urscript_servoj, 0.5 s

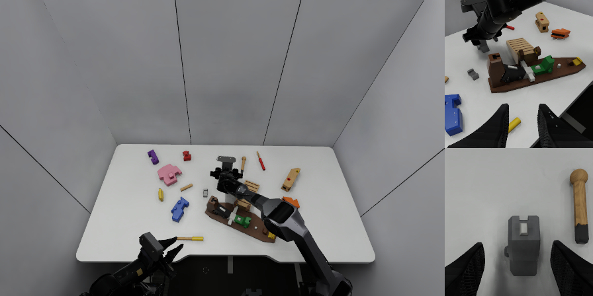R joints 45 144 -114 -52 45 80, 506 17 58, 71 -5 -70, -7 -100 0, 54. L joints -32 9 -16 -13 37 16, 124 185 216, 65 -62 -44, -69 -72 1, 22. Camera -101 59 970, 63 -2 -77, 0 -100 2
servoj([0.7797, 2.5118, -1.9924, -0.9123, 0.7790, 1.3913]) # right
rq_move(118) # right
servoj([-0.5637, 0.1628, -0.2729, -0.2317, 0.6464, 0.2731]) # left
rq_move(199) # left

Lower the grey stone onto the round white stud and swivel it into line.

servoj([0.7438, 2.6114, -2.1207, -0.8801, 0.7844, 1.3402]) # right
rq_move(116) # right
rq_move(202) # left
